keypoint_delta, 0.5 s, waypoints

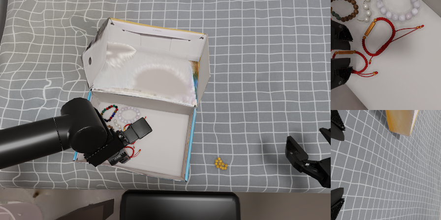R 354 668 77, -18 59 79, 97 -2 24, 82. L -198 820 26, -7 100 0, 57 4 -82, 15. Camera 856, -5 98 20, 100 5 0

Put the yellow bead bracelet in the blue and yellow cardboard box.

L532415499513501479500502517
